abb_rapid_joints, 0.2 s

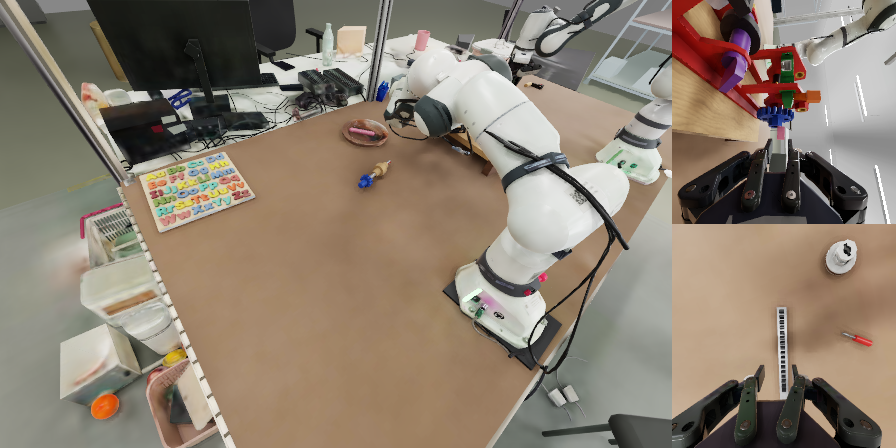R joints -24 19 27 -125 -16 141 -147, 555 -495 75, -2 -4 -100, 29 96 -5, 47. L joints -6 70 -36 -63 -33 73 37, 384 56 167, -92 -39 -7, -8 1 100, 28. Camera 4 1086 669, 47 -45 -76, -62 -78 7
T_ROB_R: MoveAbsJ [-23.7,18.7,26.6,-124.7,-16.3,141.3,-147.4], vmax, fine, tool0;
T_ROB_R: g_MoveTo 46.6;
T_ROB_L: MoveAbsJ [-6.3,70.1,-35.9,-63.0,-32.8,73.1,37.3], vmax, fine, tool0;
T_ROB_L: g_MoveTo 28.3;

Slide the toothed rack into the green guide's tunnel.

T_ROB_R: MoveAbsJ [-23.6,20.1,26.5,-124.3,-16.7,142.9,-147.3], vmax, fine, tool0;
T_ROB_R: g_MoveTo 45.8;
